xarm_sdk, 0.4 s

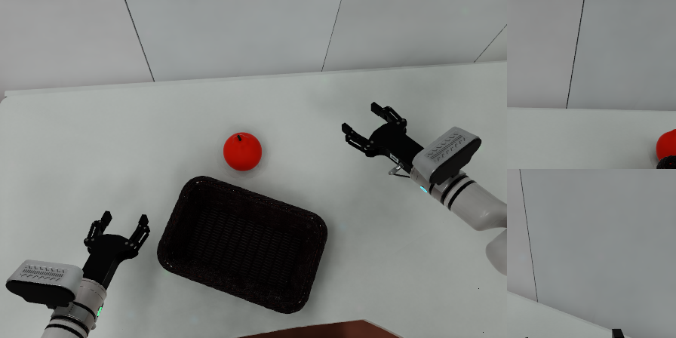R 489 -157 217, 79 51 -34, 54 -84 -1, 62. L 344 275 179, 86 -26 -44, -21 -96 17, 62. Camera 111 68 1017, 35 -3 -94, -7 -100 0
right.set_servo_cartesian([489.0, -156.7, 216.8, -178.3, -70.3, 30.9])
right.set_gripper_position(850)
left.set_servo_cartesian([344.4, 275.1, 179.1, 159.3, -62.0, 6.2])
left.set_gripper_position(850)

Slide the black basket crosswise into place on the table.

right.set_servo_cartesian([506.7, -110.7, 200.1, -180.1, -55.8, 40.1])
left.set_servo_cartesian([342.0, 239.0, 167.5, 166.2, -49.6, -8.3])
